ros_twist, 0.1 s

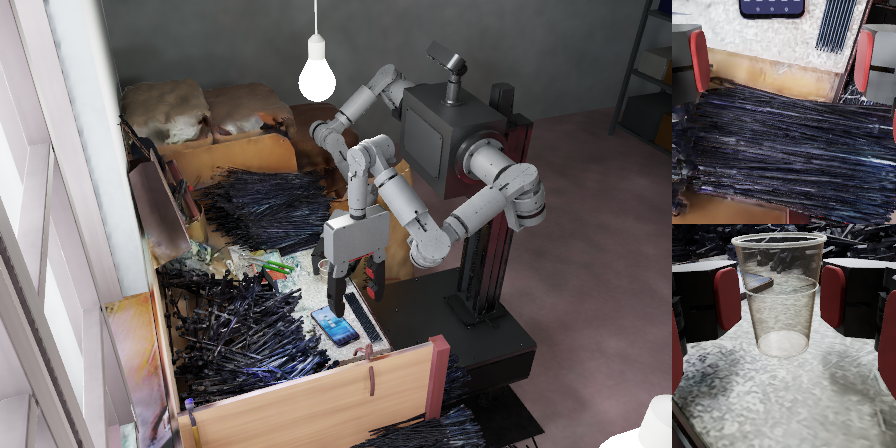R 418 30 52, 68 72 -14, 73 -68 1, 54. L 435 318 167, 0 3 -100, -99 -14 0, 106. Camera 922 1469 1288, -29 -77 -56, -94 35 0

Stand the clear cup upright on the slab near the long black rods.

right_twist: {linear: {x: -0.002, y: 0.005, z: -0.030}, angular: {x: 0.00, y: 0.00, z: 0.00}}
right_gripper: {position: 0.053}
left_twist: {linear: {x: 0.000, y: 0.000, z: 0.000}, angular: {x: 0.00, y: 0.00, z: 0.00}}
left_gripper: {position: 0.106}
